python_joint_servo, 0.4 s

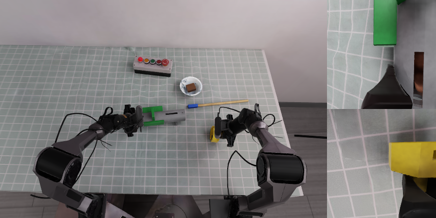R joints -2 99 -53 18 48 -99, 293 -266 37, 2 17 -99, 100 -10 1, 18. L joints -21 100 -51 -23 17 88, 359 138 42, 40 -29 -87, -92 -12 -38, 58. Camera 7 4 917, 42 0 -91, 2 -100 0
right.servo_j([-0.041, 1.720, -0.923, 0.308, 0.837, -1.727])
right.gripper.move(0.018)
left.servo_j([-0.361, 1.742, -0.893, -0.395, 0.301, 1.537])
left.gripper.move(0.058)

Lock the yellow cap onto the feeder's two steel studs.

right.servo_j([-0.031, 1.666, -0.947, 0.266, 0.874, -1.677])
right.gripper.move(0.000)
left.gripper.move(0.044)
